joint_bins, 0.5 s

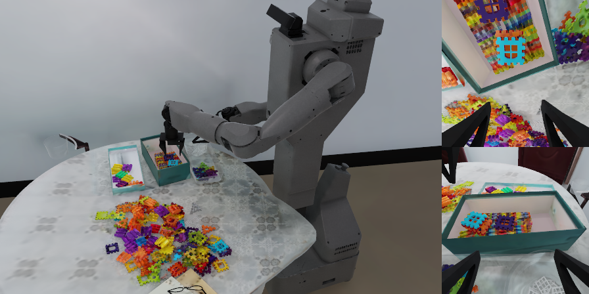R joints 30 -3 -2 125 -4 -27 -1, 449 -246 141, 93 -2 -37, -2 -100 0, 89. L joints 69 14 -86 -78 -20 45 86, 582 -103 166, 1 6 -100, -94 34 1, 61. Camera 942 1492 1309, -29 -77 -56, -94 35 0

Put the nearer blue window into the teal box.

128 128 128 128 128 128 128 253 130 128 125 128 131 128 126 175
